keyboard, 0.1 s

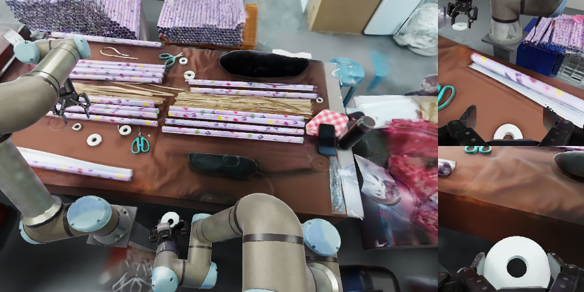R -177 1007 192, -13 70 71, 98 -3 21, 79. L -588 848 580, 27 69 -67, -93 0 -37, 84. Camera 1781, 2 88 48, 100 -2 0

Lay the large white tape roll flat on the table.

R> a2 r16 w22 e2 j1 x22 L> x1
